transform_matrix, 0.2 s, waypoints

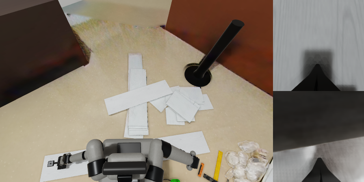R 122 -260 24, 14 78 -62, 98 -18 0, 0. L 11 645 21, -7 65 -76, 99 11 0, 0. Camera 34 -36 1331, 49 -3 -87, -2 -100 2
right matrix: 0.110 0.984 0.138 0.122 0.606 -0.177 0.776 -0.260 0.788 -0.002 -0.616 0.024; gripper: 0.000
left matrix: -0.082 0.994 -0.075 0.011 0.752 0.111 0.650 0.645 0.654 -0.003 -0.757 0.021; gripper: 0.000

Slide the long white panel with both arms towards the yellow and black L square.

right matrix: 0.106 0.985 0.139 0.123 0.606 -0.175 0.776 -0.261 0.788 0.002 -0.615 0.025
left matrix: -0.082 0.994 -0.079 0.011 0.748 0.114 0.654 0.647 0.659 -0.005 -0.752 0.024
